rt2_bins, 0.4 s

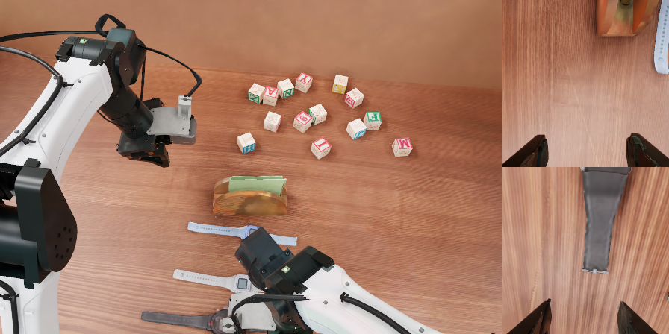R 174 -77 51, -4 -1 -100, 100 7 -4, 39. L 442 169 132, 1 -33 -94, -100 -8 1, 44. Camera 40 -17 805, 50 3 -87, 10 -99 2

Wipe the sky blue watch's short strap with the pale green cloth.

0 128 128 134 128 127 128 145 128 128 128 128 128 128 136
